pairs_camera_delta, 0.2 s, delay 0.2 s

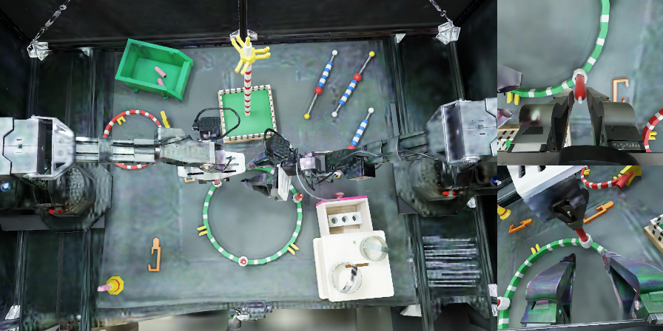R 6 20 968, -89 10 44, 14 -86 50, 29. L -84 29 980, 0 19 98, -100 7 -2, 13. Camera 1052, 0 -21 -98

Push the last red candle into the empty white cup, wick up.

R: position x=+0 y=+0 z=+0 rotation rx=+0.0 ry=+0.1 rz=+0.1 grip=+2 | L: position x=+0 y=+2 z=+7 grip=-13
